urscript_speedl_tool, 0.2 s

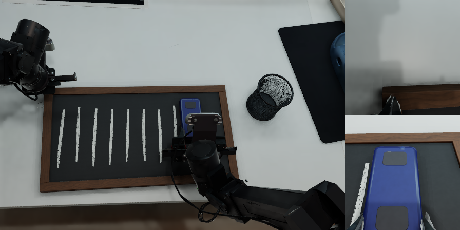R 165 839 311, -7 58 81, 100 2 7, 52. L -191 841 408, 9 97 23, 99 -12 9, 0. Camera 869, 12 91 39, 99 -14 0

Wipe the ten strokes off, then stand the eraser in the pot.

speedl(in_tool([0.041, -0.033, 0.058, -0.01, 0.01, 0.01]), a=5) # right
rq_move(221) # right
speedl(in_tool([0.004, -0.004, 0.001, 0.00, 0.00, 0.00]), a=5) # left
rq_move(255) # left
